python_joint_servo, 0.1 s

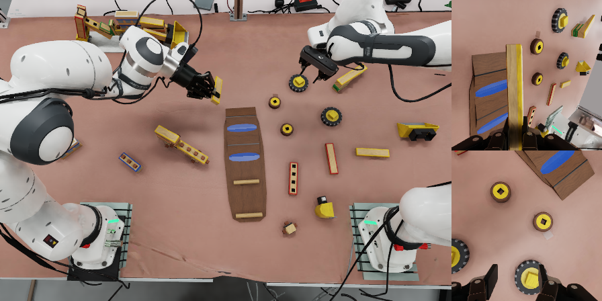R joints -19 19 44 -116 -3 131 -118, 532 -258 178, -7 19 -98, 60 79 11, 54. L joints -36 20 9 -118 -70 121 17, 449 91 181, -25 -74 -62, 17 -66 73, 17. Camera -49 27 1057, 31 3 -95, 0 -100 -3
right.servo_j([-0.336, 0.340, 0.772, -2.031, -0.057, 2.289, -2.063])
right.gripper.move(0.054)
left.servo_j([-0.623, 0.353, 0.149, -2.059, -1.222, 2.113, 0.293])
left.gripper.move(0.017)

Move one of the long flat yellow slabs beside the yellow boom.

right.servo_j([-0.349, 0.341, 0.836, -1.996, 0.016, 2.246, -2.131])
right.gripper.move(0.053)
left.servo_j([-0.612, 0.433, 0.113, -1.984, -1.289, 2.073, 0.329])
left.gripper.move(0.000)
